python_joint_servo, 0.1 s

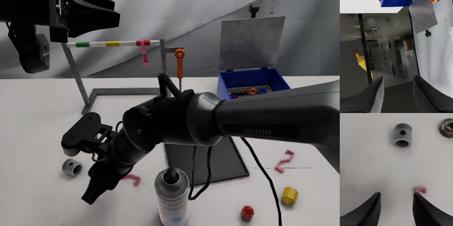R joints 55 119 -84 13 27 -22, 273 143 82, 20 51 -84, 92 -39 -2, 35. L joints -3 93 -80 -75 64 -81, 379 95 360, 35 -88 -30, 93 33 14, 33. Camera 16 -12 480, 73 4 -68, 1 -100 -5
right.servo_j([0.956, 2.069, -1.471, 0.222, 0.477, -0.379])
right.gripper.move(0.035)
left.servo_j([-0.052, 1.620, -1.389, -1.315, 1.120, -1.411])
left.gripper.move(0.033)

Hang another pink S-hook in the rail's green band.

right.servo_j([0.929, 2.098, -1.527, 0.162, 0.622, -0.345])
left.gripper.move(0.034)
